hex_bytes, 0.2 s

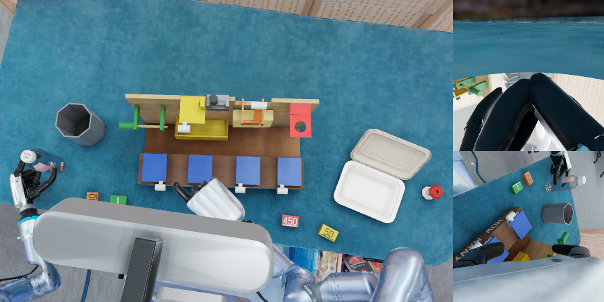R -81 848 56, -68 71 20, -58 -68 45, 61, tips -20 84 129, -34 130 146, -35 76 91, -47 74 74, -60 69 60. L -489 1042 147, 60 -1 80, -80 0 60, 53, tips 11 89 128, 30 128 149, 31 83 91, 43 85 73, 56 79 58. Camera 1107, 0 98 17, 100 0 0

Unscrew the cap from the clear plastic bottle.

7ED85F86580080080070780080080080080080080080080080080080080080080077B7F680A8077FB7FD972800800800800800800800800800800800800800800800
